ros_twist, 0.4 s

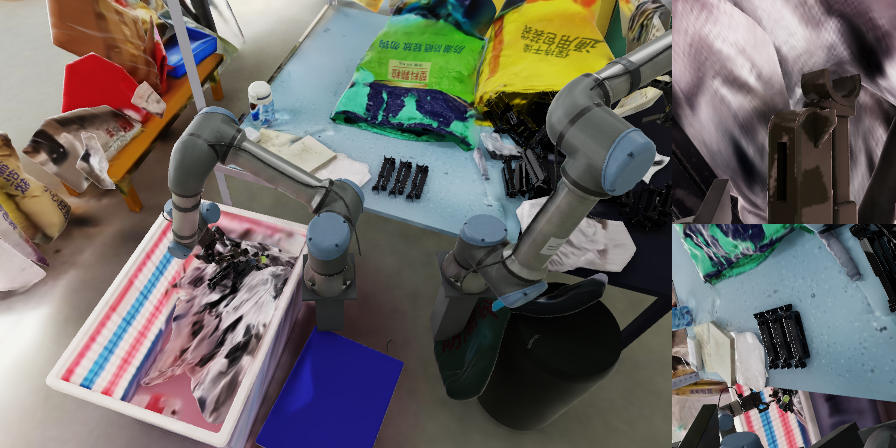R 206 -592 1213, 38 64 -66, -44 -51 -74, 88. L 301 629 447, -5 -37 -93, 96 -28 6, 77. Camera -750 211 1968, 62 -2 -79, -3 -100 0

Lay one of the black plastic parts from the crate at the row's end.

right_twist: {linear: {x: 0.000, y: 0.000, z: 0.000}, angular: {x: 0.00, y: 0.00, z: 0.00}}
right_gripper: {position: 0.088}
left_twist: {linear: {x: -0.002, y: -0.016, z: -0.042}, angular: {x: 0.00, y: 0.00, z: 0.00}}
left_gripper: {position: 0.078}
